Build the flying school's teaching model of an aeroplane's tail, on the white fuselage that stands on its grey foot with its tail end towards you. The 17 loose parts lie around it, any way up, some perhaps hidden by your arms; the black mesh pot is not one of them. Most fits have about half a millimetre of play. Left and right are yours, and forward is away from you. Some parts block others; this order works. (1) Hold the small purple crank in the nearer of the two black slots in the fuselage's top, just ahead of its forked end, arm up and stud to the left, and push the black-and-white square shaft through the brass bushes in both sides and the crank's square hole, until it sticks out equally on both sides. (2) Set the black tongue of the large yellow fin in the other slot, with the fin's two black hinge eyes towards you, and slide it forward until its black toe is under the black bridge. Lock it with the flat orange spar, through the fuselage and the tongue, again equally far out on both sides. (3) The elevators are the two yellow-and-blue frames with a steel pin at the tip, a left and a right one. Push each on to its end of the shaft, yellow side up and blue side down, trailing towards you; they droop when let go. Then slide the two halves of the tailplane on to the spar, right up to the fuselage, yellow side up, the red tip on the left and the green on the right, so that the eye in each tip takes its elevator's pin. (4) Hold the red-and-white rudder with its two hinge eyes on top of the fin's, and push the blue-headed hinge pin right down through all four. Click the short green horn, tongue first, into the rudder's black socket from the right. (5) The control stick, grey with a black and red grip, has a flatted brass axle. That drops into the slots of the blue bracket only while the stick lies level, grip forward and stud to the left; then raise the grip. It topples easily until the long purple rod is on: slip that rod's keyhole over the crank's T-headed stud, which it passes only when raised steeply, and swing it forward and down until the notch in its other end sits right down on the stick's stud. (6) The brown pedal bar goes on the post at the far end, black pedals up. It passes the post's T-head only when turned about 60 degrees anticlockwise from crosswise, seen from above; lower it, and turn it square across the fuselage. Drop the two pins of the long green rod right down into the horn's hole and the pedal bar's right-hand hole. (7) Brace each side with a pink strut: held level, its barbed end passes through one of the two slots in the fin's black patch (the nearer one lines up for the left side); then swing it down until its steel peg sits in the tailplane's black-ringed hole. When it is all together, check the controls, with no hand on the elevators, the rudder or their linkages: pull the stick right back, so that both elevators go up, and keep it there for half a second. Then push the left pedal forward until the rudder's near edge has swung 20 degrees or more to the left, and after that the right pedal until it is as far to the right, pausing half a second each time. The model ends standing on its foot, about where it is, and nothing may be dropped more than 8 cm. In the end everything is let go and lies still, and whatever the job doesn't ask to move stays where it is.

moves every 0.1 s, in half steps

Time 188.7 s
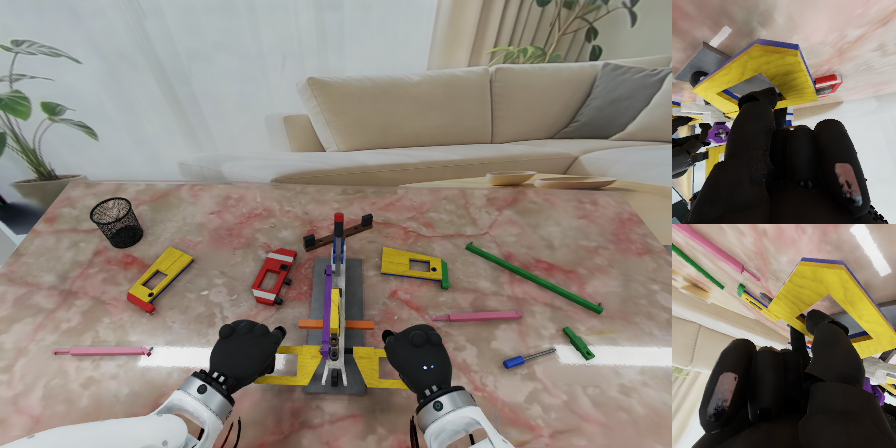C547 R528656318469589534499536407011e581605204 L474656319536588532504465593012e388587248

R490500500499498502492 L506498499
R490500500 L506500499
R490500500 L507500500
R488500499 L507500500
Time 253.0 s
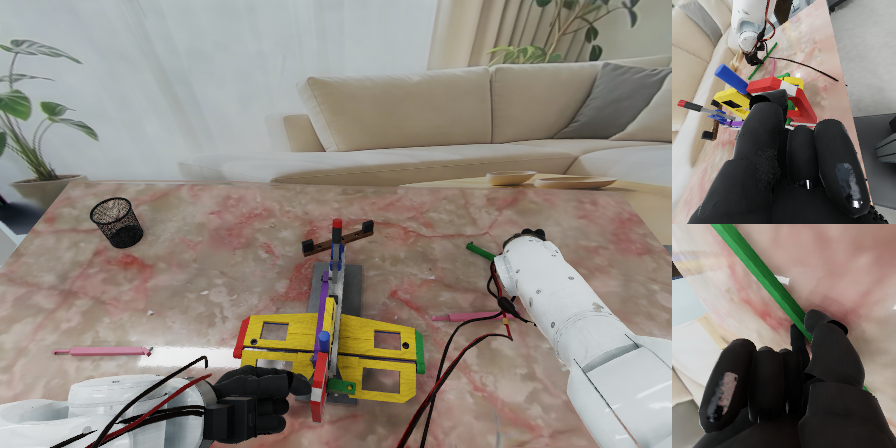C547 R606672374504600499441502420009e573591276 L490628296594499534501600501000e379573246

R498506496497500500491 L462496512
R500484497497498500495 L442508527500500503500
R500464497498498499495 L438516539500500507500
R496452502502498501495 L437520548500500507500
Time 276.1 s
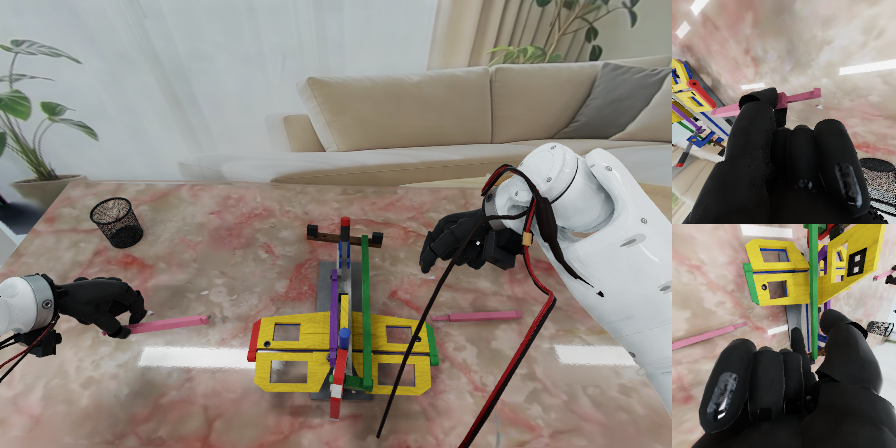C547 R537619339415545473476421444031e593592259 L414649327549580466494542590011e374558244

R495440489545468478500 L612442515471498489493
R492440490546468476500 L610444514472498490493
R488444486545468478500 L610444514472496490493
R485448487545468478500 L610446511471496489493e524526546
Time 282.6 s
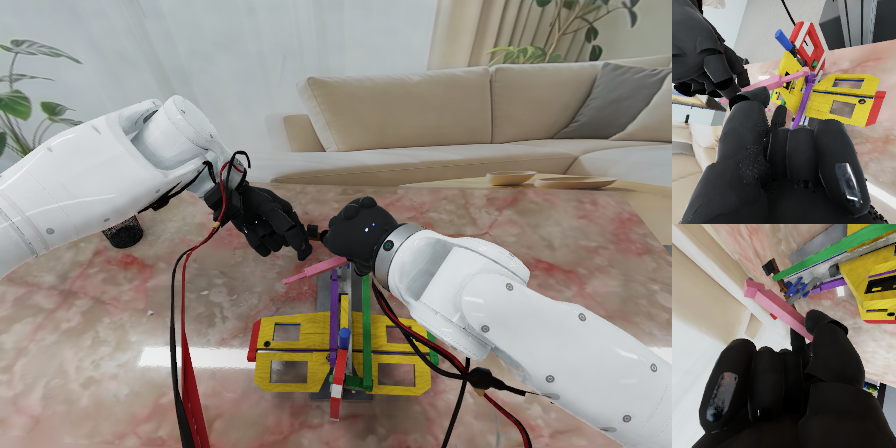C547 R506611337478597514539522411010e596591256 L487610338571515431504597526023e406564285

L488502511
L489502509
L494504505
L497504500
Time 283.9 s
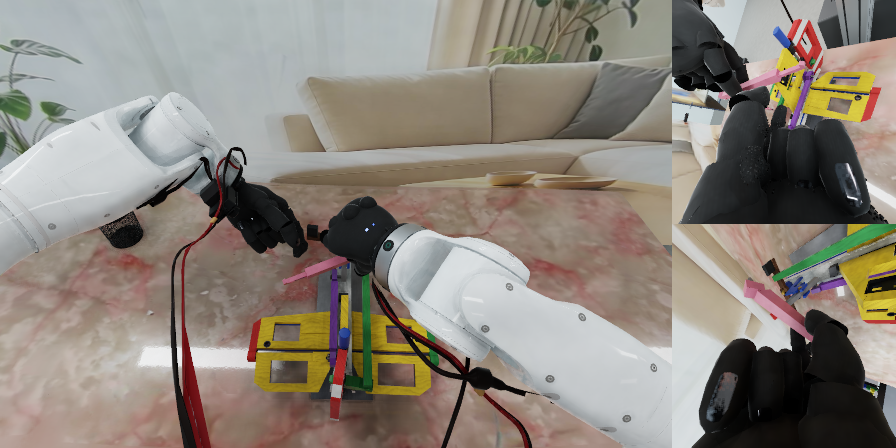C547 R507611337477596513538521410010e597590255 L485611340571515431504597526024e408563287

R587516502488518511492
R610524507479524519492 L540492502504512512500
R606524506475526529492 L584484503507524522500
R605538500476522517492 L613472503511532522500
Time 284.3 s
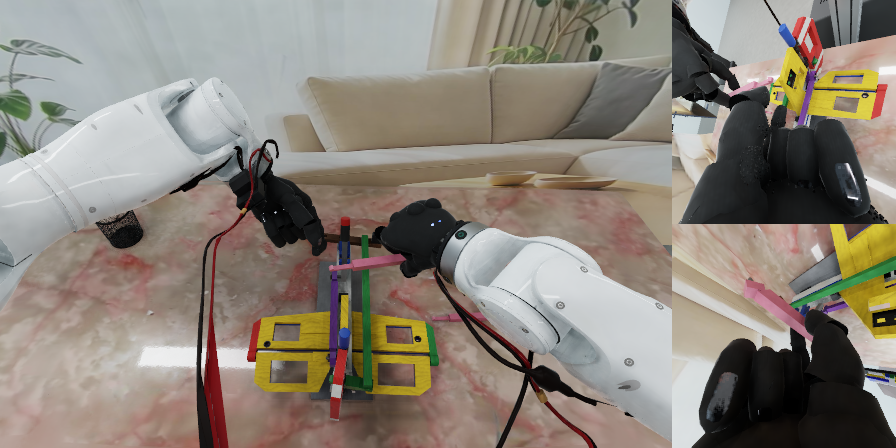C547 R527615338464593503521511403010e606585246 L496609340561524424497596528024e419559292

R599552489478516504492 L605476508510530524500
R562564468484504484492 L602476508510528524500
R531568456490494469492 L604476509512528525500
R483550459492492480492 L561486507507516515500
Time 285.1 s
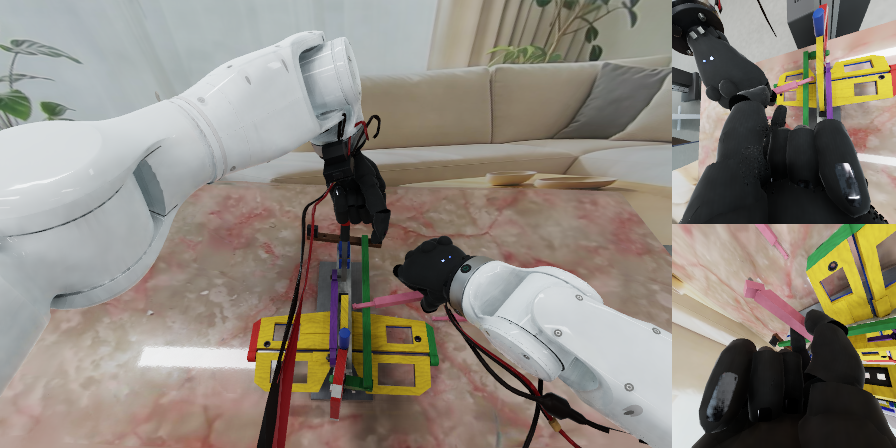C547 R533629331476597494519499402010e608584242 L517605341538539416487592537024e451549297

hold
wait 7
R494500501497502500492
R490498500496502499492
R487496501
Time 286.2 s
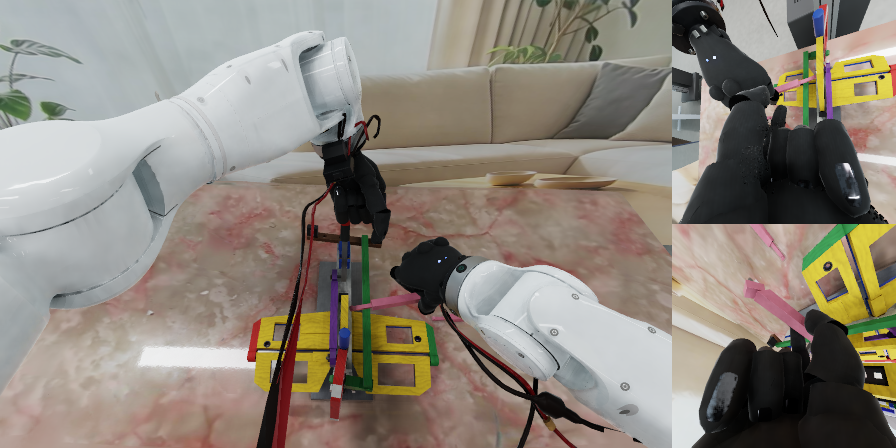C547 R532630330476597492519497402010e607584243 L517605341538539416487592537024e450549297

R492496501
R493498500
R492498501
R493498503
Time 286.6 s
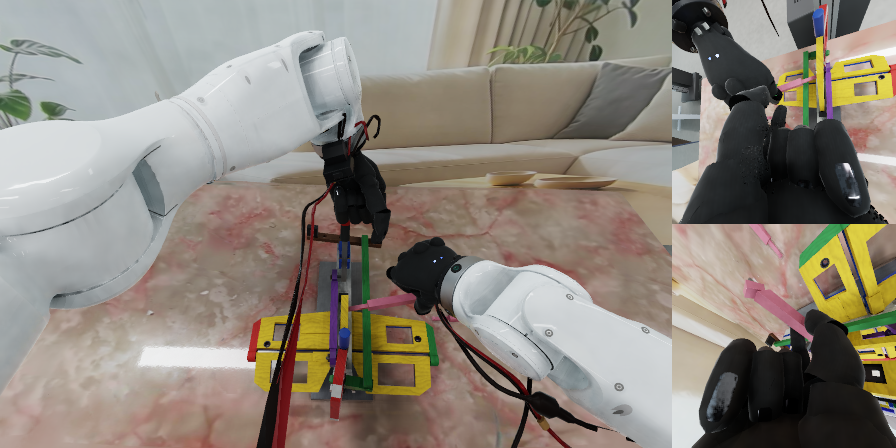C547 R531630330476597492519497402010e607585243 L517605341538539416487592537024e450549297

R497498505
R501498506
R501498506
R500500503498502499492
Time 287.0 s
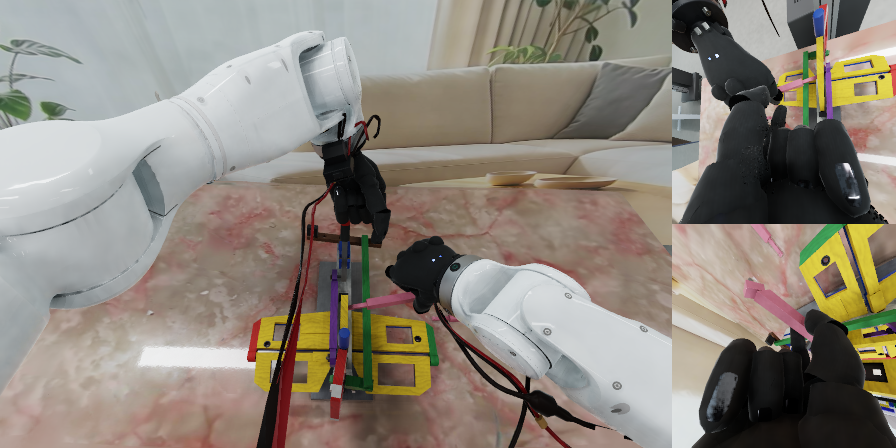C547 R530629330476597492519497402010e606586244 L517605341538539416487592537024e450549297

R500500500498504499492
R498500499500506500492
R498498496
R496500495500504500492
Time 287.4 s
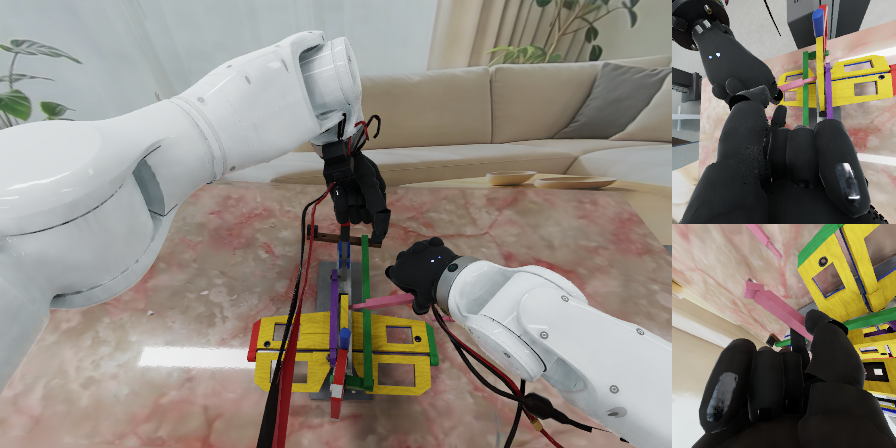C547 R530629330476597493515496401010e606586244 L517605341538539416487592537024e450549297

R499500494500506500493
R498500496
hold
hold
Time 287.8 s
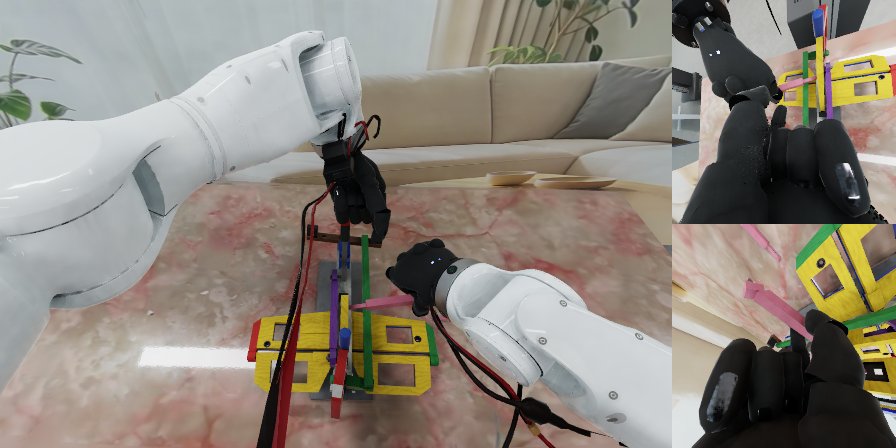C547 R530629329476597493513496401010e606587243 L517605341538539416487592537024e450549297

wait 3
R500500497500502500493
R499500494500506500493
R497500493502506501493
R497500493502506501493
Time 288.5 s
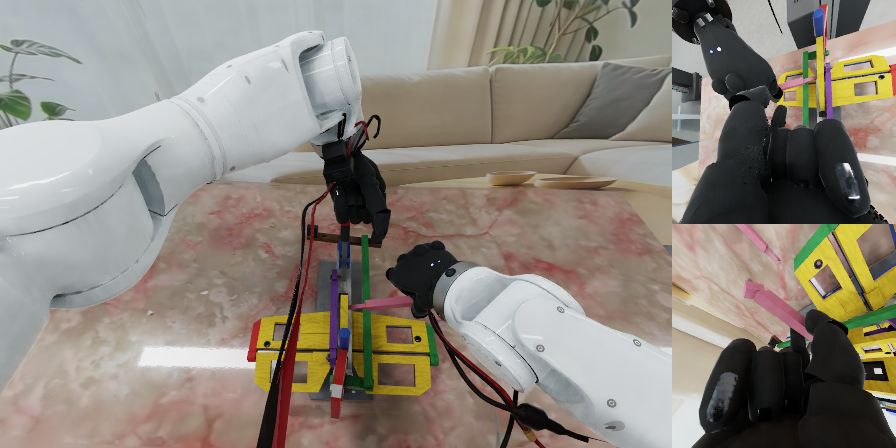C547 R530629328476597495510497401010e605587243 L517605341538539416487592537024e450549297

R499502492500506500493
R499502492500508500493
R497502493499508502493
R497500493499506502493
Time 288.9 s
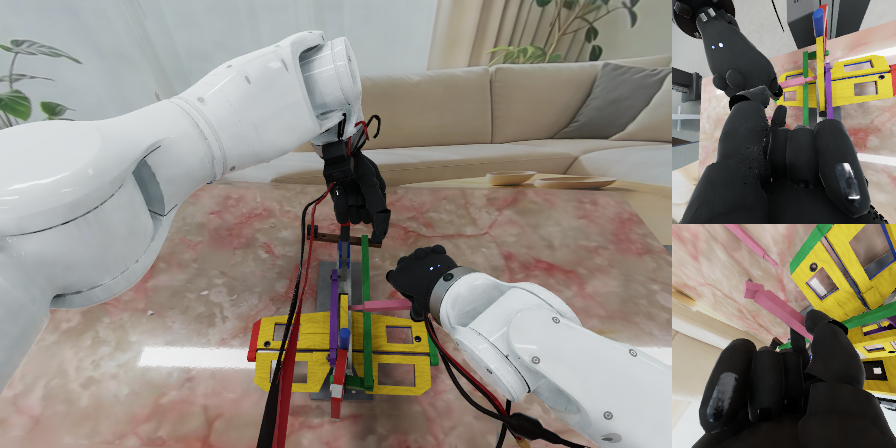C547 R530630327475597496505497400010e605588243 L517605341538539416487592537024e450549297

R497500493500506500493
R497500493500506500493
R494500491500506500493
R493500493500508500493
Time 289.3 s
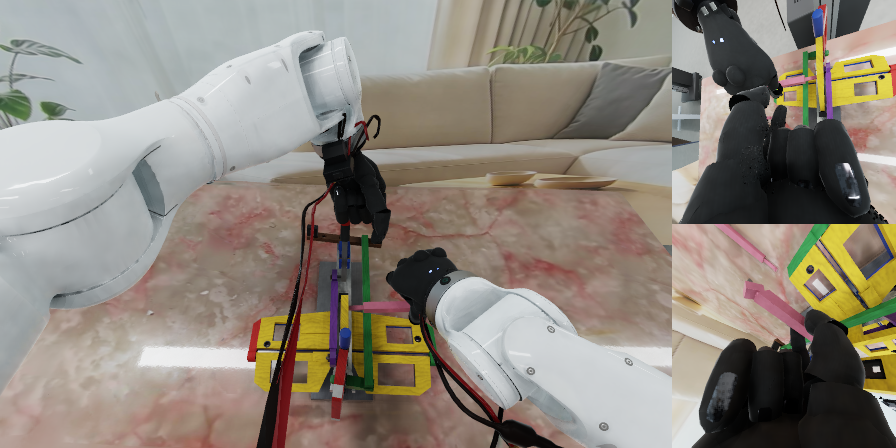C547 R529629326475597497500497400010e604589243 L517605341538539416487592537024e450549297

R491502491500506500493
R491502491500506500493
R495500494
R497500498
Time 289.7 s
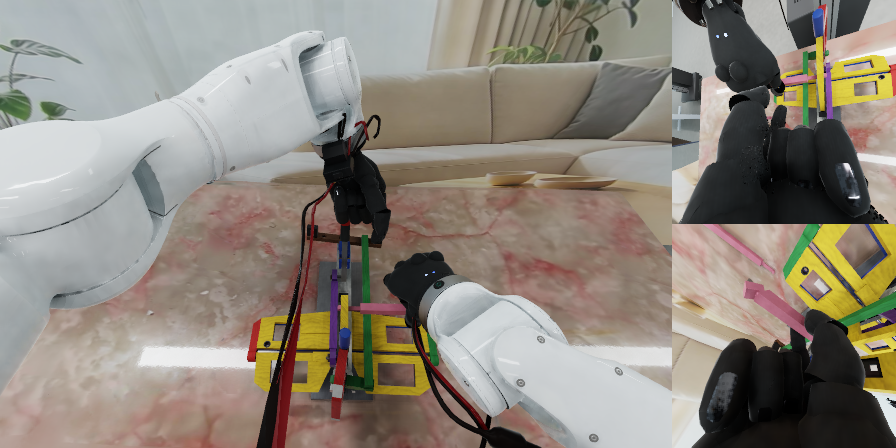C547 R528630325475597498497497400010e603591243 L517605341538539416487592537024e450549297

hold
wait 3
R493502500501500506493
R488504499500500510493
R491516499501502520493
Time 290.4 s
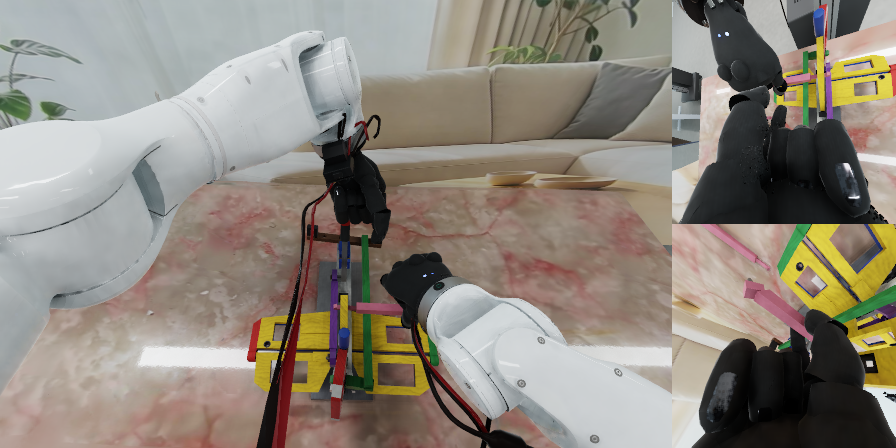C547 R526630325469595498497498400010e603591241 L517605341538539416487592537024e450549297

R497524500500502527493
R506532499499502529493
R504532501499502529493
R503530500499502529493
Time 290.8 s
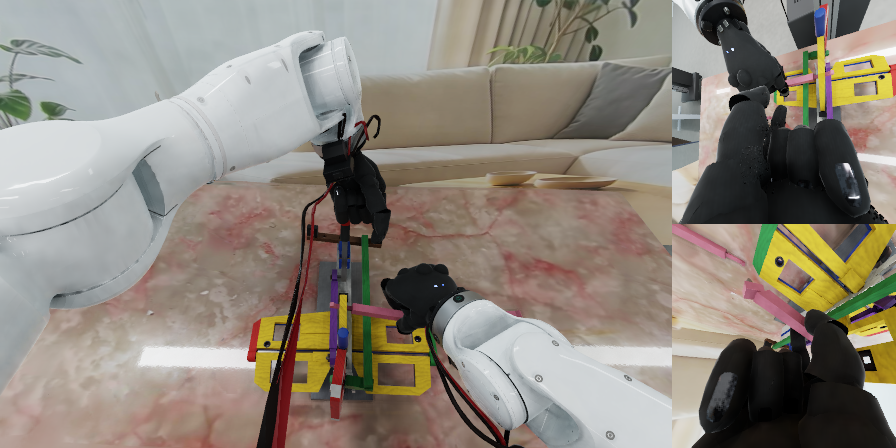C547 R524635325448586499498497400010e604591235 L517605341538539416487592537024e450549297

R502530501500502527493
R504520501498502516493
R503518500498502513493
R496514502500500517493
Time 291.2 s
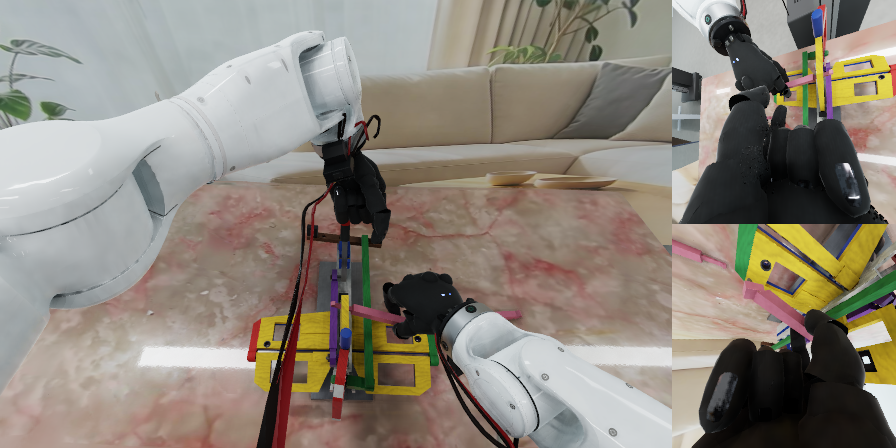C547 R523638324436577499498497400010e604592230 L517605341538539416487592537024e450549297

R499520502500500517493
R502514501499502509493
R502512501499502509493
R496512502500500514493
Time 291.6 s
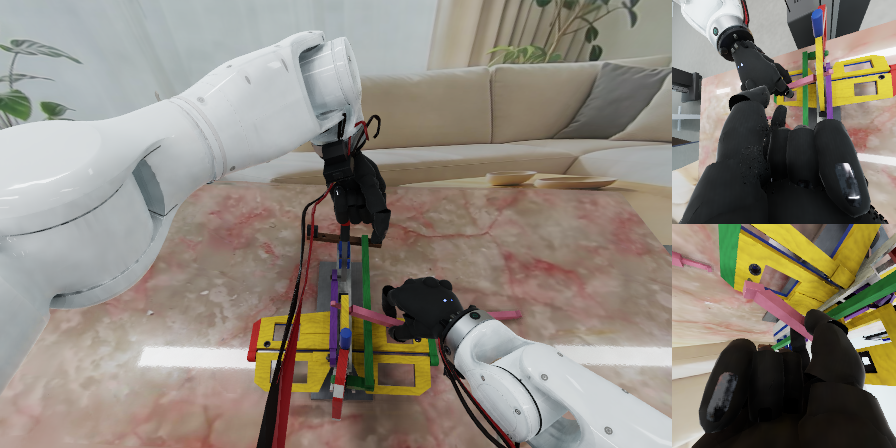C547 R522640325429570499499497400010e603593229 L517605341538539416487592537024e450549297

R496516502500500517493
R499512502500500510493
R504506501
R504502501
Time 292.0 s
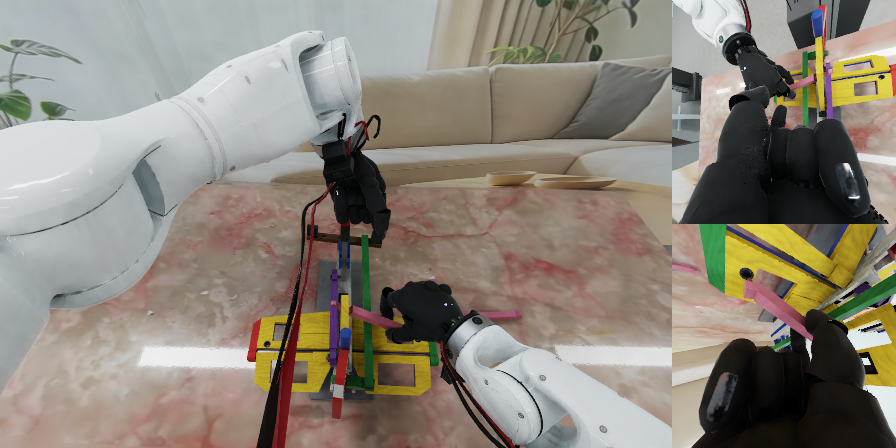C547 R521641325425566499499497400010e602594228 L517605341538539416487592537024e450549297

R504502501
R504502501
R504502501
R502502501
R502502501
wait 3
R502504501501498506493
R502508501500496510493
R504510501500498507493
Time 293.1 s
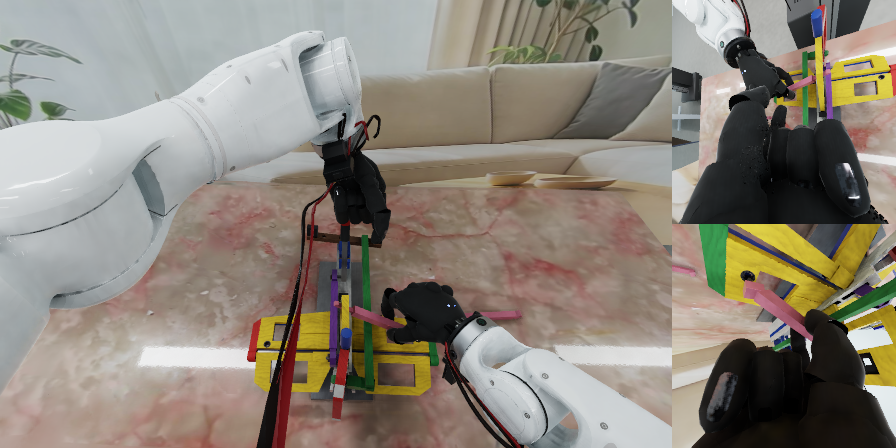C547 R522642325422563498501498400010e602594227 L517605341538539416487592537024e450549297

R503510500500500507493
R501510498500502507493
R503510500500502507493
R501506498
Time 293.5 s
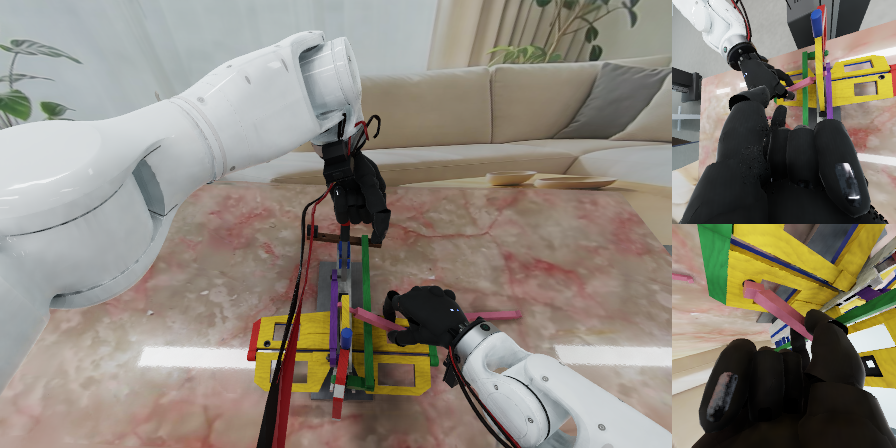C547 R522644325419559499500498400010e601595226 L517605341538539416487592537024e450549297

hold
hold
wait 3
R500502500500498500514
hold
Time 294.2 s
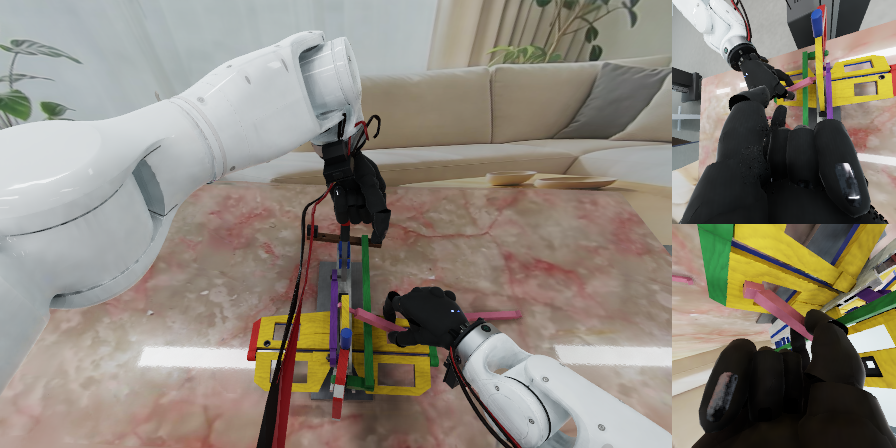C547 R522645325419559498501498400014e601595226 L517605341538539416487592537024e450549297

R502504501500500500509
R503504500
R503504500500500500512
R503504500500500500512
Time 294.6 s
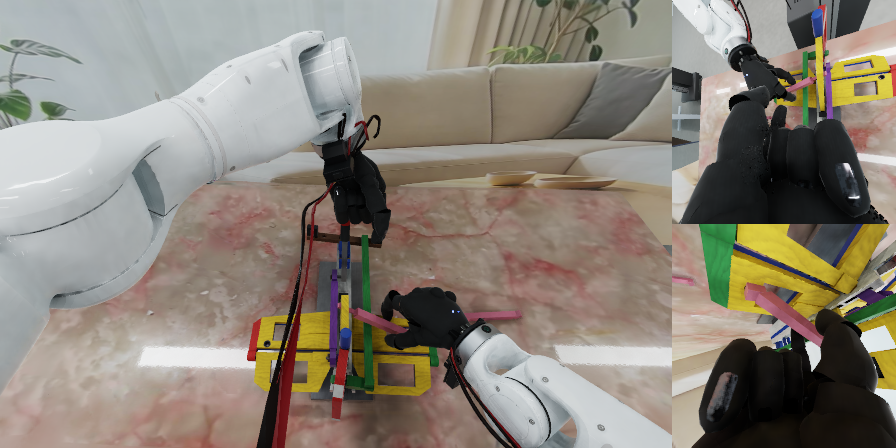C547 R523645325419559498500498400027e602594226 L517605341538539416487592537024e450549297

R520492499500500500506
R536478501
R556478508500498490500
R566486510498498482500
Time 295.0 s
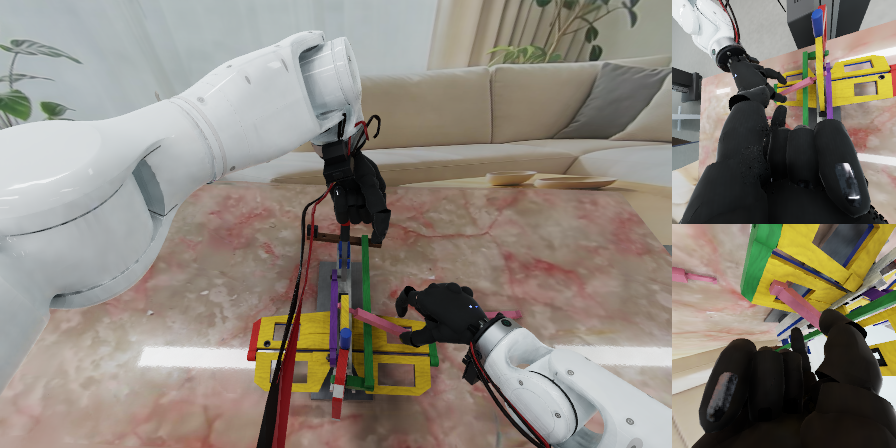C547 R531642325421562497501497400030e606590226 L517605341538539416487592537024e450549297

R579502516495494469500
R585514518492492460500
R589524526492492455505
R585534525491492454505
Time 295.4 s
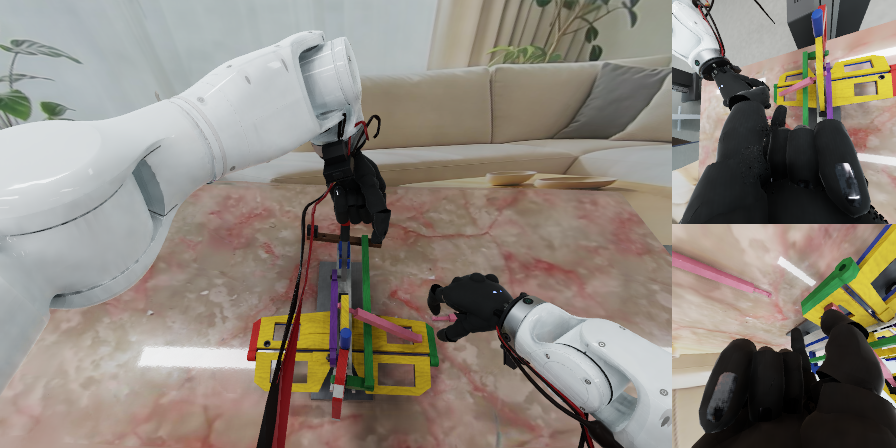C547 R548647328442581489504489401033e610584230 L517605341538539416487592537024e450549297

R567554523492498455500
R553566522497502456500
R523544509497502476500
R505512503
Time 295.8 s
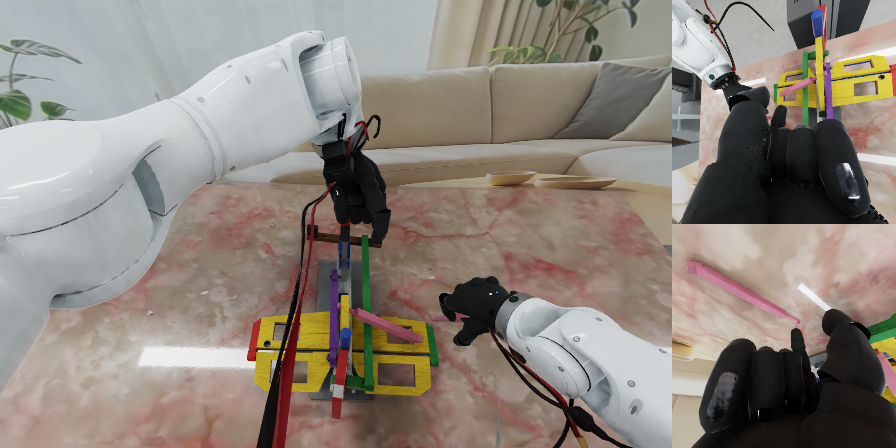C547 R556656331462591486501485401034e608586234 L517605341538539416487592537024e450549297

R502500504
hold
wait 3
R508504510503498485500
R511508520506496470500
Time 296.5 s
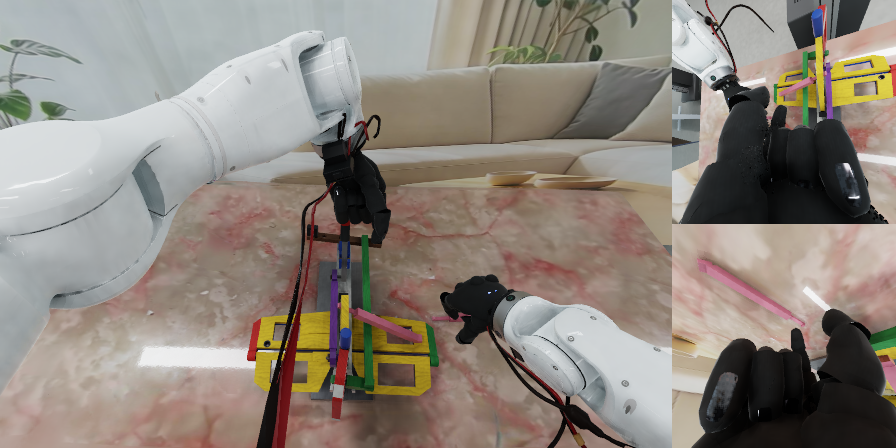C547 R558657333470595488500487401034e608586236 L517605341538539416487592537024e450549297

R506508523509494467500
R506508523509494467500
R507510525509496467496
R507510525509496467500
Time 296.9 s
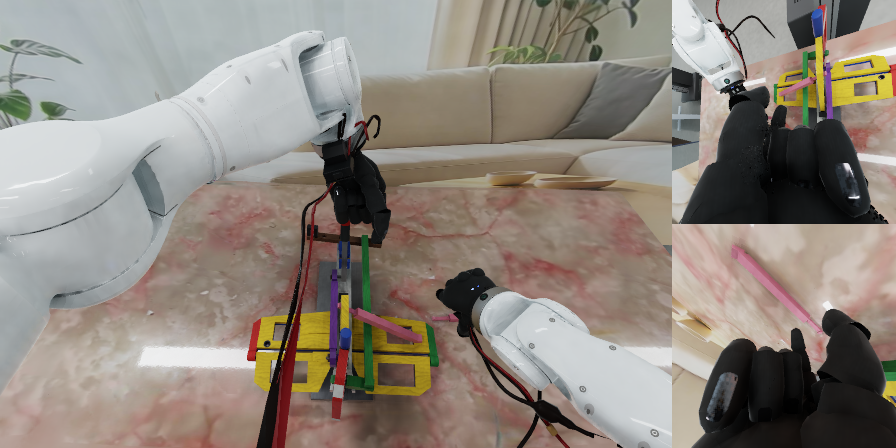C547 R561659338496600494501494400033e604589241 L517605341538539416487592537024e450549297

R506510523509494467500
R507510522507494466500
R507514522507496466500
R508518523509496467500
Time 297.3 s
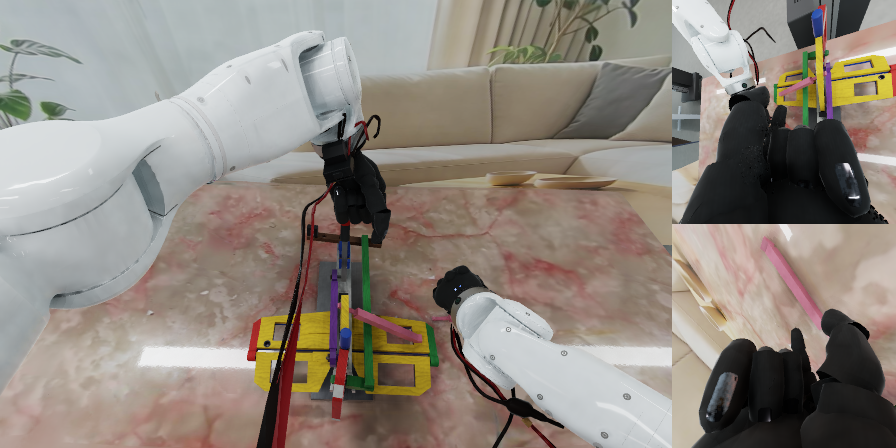C547 R563661343522598500504499400033e600592245 L517605341538539416487592537024e450549297

R507528515505496479500
R505536506502498490500
R506538502
R503538500
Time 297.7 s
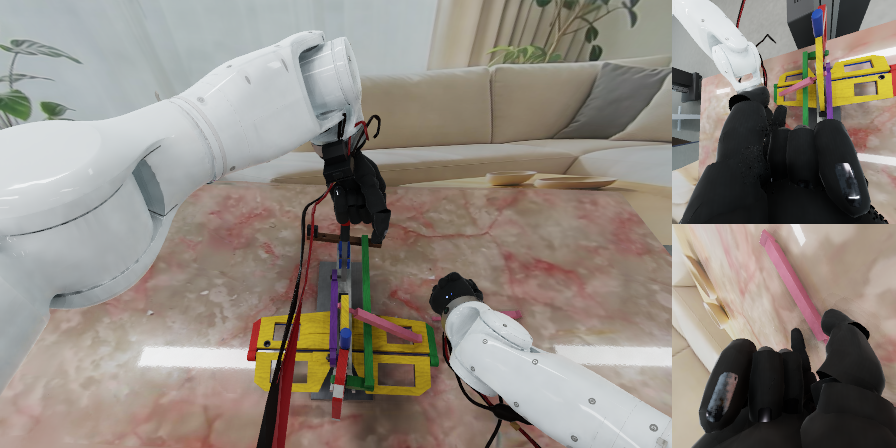C547 R564668345530595503505501400033e596595248 L517605341538539416487592537024e450549297

R503528500497500500488
R501520498497500500488
R498516499500500500489
R498516499500500500493
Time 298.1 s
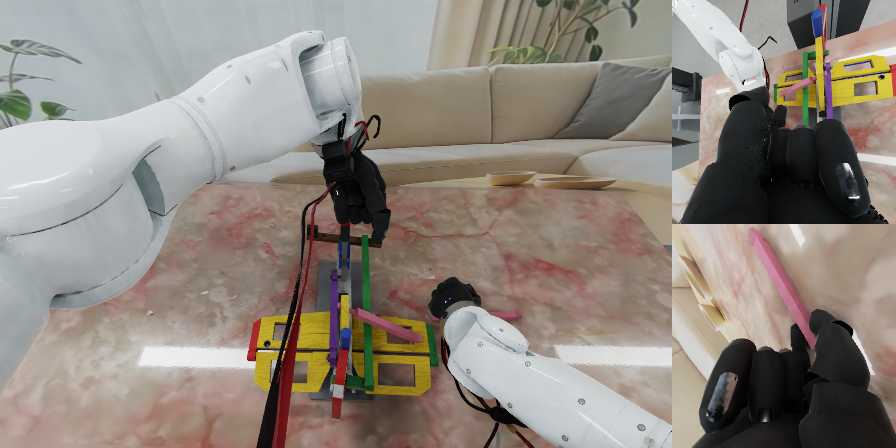C547 R565671345530595502505501400015e595596248 L517605341538539416487592537024e450549297

R498510499500500500485
R500506497500500500488
R501504496499500502492
R501504496497500500492
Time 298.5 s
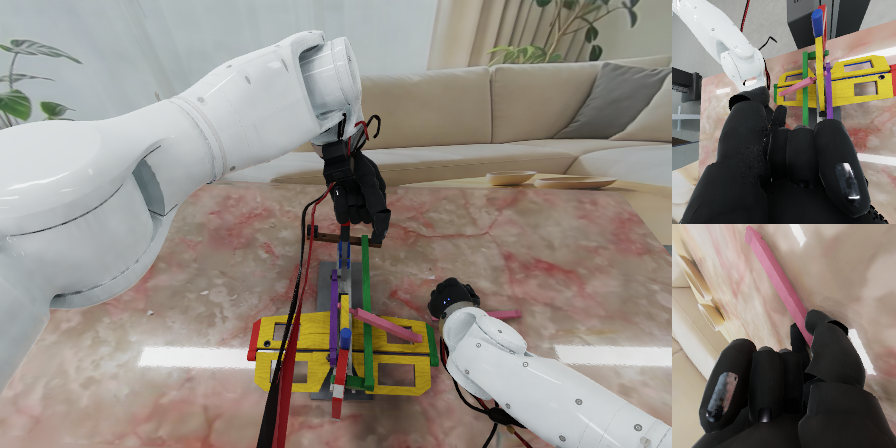C547 R564672345529596503505501400011e595596248 L517605341538539416487592537024e450549297

R501504496498500499492
R501474496
R501444496
R498452503
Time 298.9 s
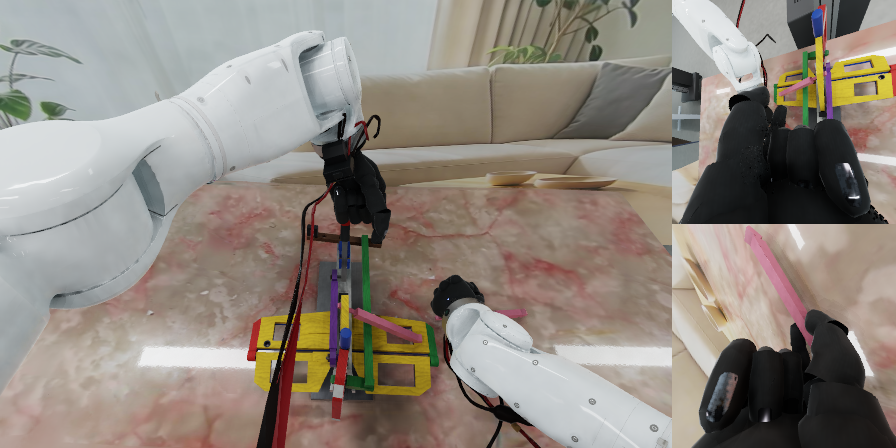C547 R565667344530595501505500400011e597595247 L517605341538539416487592537024e450549297

R497476508
R498496503
R498496503
R498496503
R499496502
hold
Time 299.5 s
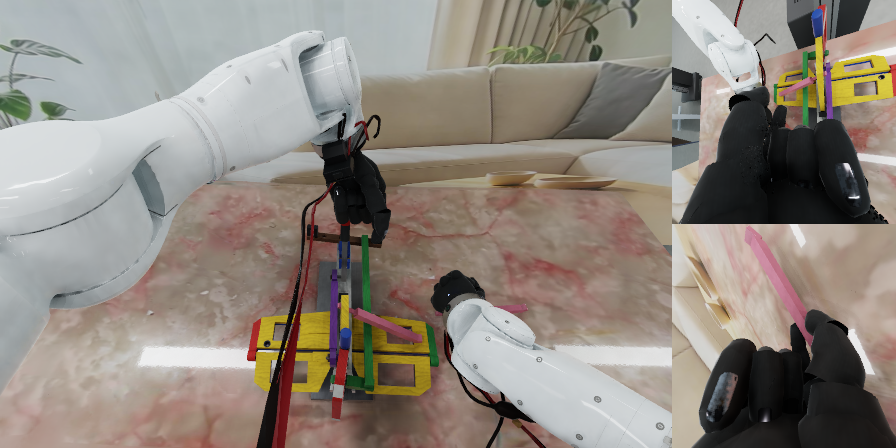C547 R564665344530595502505501400010e598594247 L517605341538539416487592537024e451549297

hold
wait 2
R489470495519488508492 L501494491508522499500
R476438488537478514492 L503486482517542497500
R474432474542474513492 L506482475520552497500
